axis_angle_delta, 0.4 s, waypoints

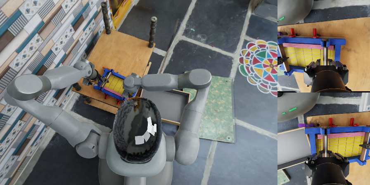R 403 95 420, 25 12 -96, 33 92 20, 18. L 455 266 421, 21 -29 -93, 34 92 -20, 28. Camera -41 0 1533, 36 2 -93, 9 -100 2

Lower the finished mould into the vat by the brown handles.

right position: 0.0 0.0 -0.1; rotation: 0.70 -0.71 -0.13 0.3; gripper: 0.0
left position: -0.1 0.3 -0.1; rotation: 0.87 0.11 0.49 0.7; gripper: 0.0
